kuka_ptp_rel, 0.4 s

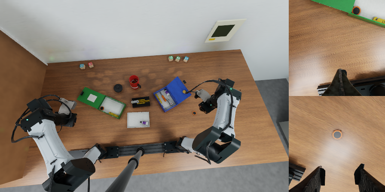R joints -36 88 72 -73 0 -66, 219 -406 164, 1 -2 -100, 49 -87 3, 49. L joints 37 73 71 -79 9 48, 201 362 214, 20 -4 -98, -20 -98 0, 0. Camera 55 -27 896, 34 -2 -94, -8 -100 -1

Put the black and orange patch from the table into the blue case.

R: PTP_REL {A1 0.13, A2 2.09, A3 -8.62, A4 10.62, A5 -0.13, A6 -0.01}
R: GRIP(49.6)
